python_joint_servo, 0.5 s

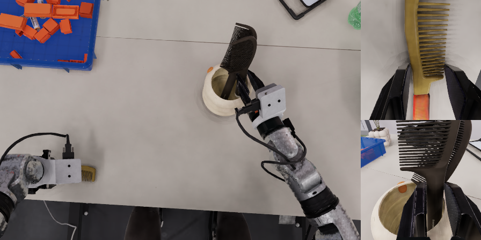R joints -33 -38 32 -7 49 13 -9, 390 -57 123, 86 47 -17, 47 -88 -4, 19. L joints -1 106 -38 -6 -20 -1 -42, 152 334 13, 1 -1 -100, -99 -13 -1, 35. Camera 142 47 835, 20 2 -98, 11 -99 0
right.servo_j([-0.573, -0.662, 0.565, -0.122, 0.859, 0.230, -0.160])
right.gripper.move(0.019)
left.servo_j([-0.014, 1.857, -0.659, -0.101, -0.348, -0.013, -0.735])
left.gripper.move(0.035)

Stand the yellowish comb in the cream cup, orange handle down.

right.servo_j([-0.568, -0.659, 0.577, -0.119, 0.854, 0.229, -0.156])
right.gripper.move(0.000)
left.servo_j([-0.014, 1.857, -0.659, -0.100, -0.341, -0.016, -0.736])
left.gripper.move(0.000)
